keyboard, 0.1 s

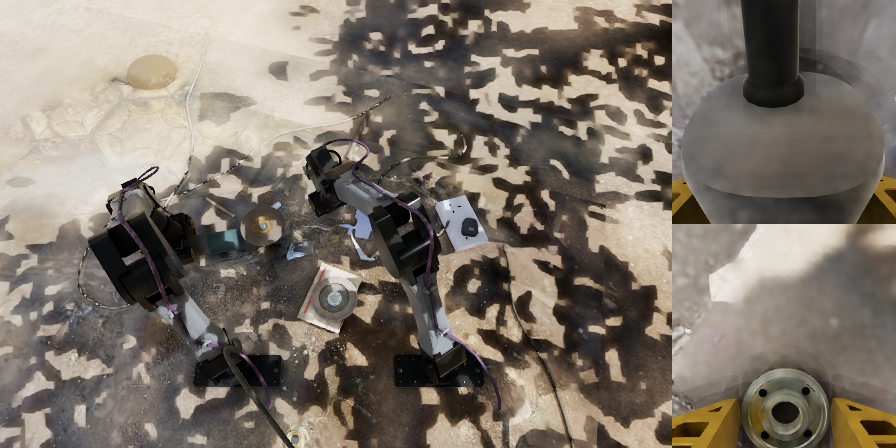R -48 908 546, -18 94 30, 86 0 51, 41. L -405 895 411, 20 98 3, -17 1 99, 62. Camera 926, -2 88 47, 100 2 0

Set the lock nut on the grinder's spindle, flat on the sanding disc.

R> a1 r26 w1 x15 L> x9
